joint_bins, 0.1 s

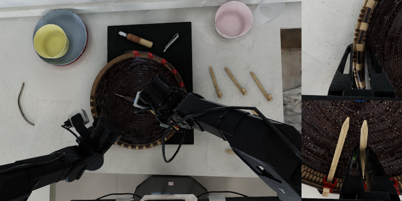R joints 46 124 -88 27 -8 -25, 308 -6 49, 8 22 -97, 93 -37 -1, 7. L joints -40 102 -34 -7 38 -60, 268 215 47, 42 22 -88, 45 -89 -1, 14. Camera 297 -26 706, 6 9 -99, -6 -99 -10

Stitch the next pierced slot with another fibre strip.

128 128 127 129 128 128 0 128 128 128 128 128 128 0
